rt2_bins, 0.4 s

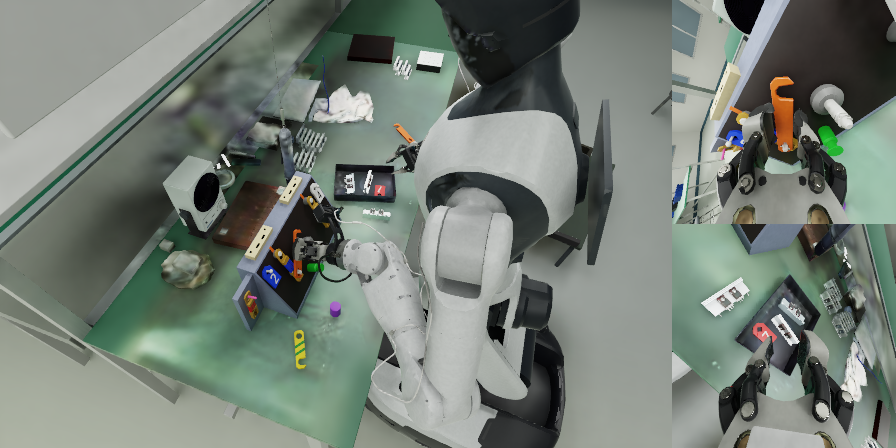R 260 -289 128, 71 41 -57, 70 -46 55, 35. L 376 142 149, 90 -6 -44, -37 -65 -67, 25. Camera 48 628 995, 26 -56 -79, -91 -41 0

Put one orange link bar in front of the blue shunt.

0 128 128 128 128 128 128 180 124 123 121 161 132 109 255
